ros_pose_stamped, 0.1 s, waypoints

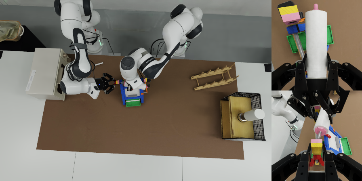R 509 -102 322, -32 74 -60, 93 12 -35, 25. L 515 0 303, 1 4 -100, 99 -12 0, 43. Camera 875 42 1449, -27 -1 -96, -4 100 0
right_pose: {position: {x: 0.5093, y: -0.1024, z: 0.3220}, orientation: {x: -0.646, y: -0.618, z: -0.156, w: 0.419}}
right_gripper: {position: 0.0248}
left_pose: {position: {x: 0.5149, y: -0.0002, z: 0.3027}, orientation: {x: -0.748, y: -0.663, z: -0.018, w: 0.014}}
left_gripper: {position: 0.0428}

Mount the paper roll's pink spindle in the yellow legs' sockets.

right_pose: {position: {x: 0.5086, y: -0.1028, z: 0.3223}, orientation: {x: -0.650, y: -0.615, z: -0.156, w: 0.419}}
right_gripper: {position: 0.0000}
left_pose: {position: {x: 0.5118, y: -0.0108, z: 0.3035}, orientation: {x: -0.742, y: -0.669, z: -0.018, w: 0.021}}
left_gripper: {position: 0.0018}
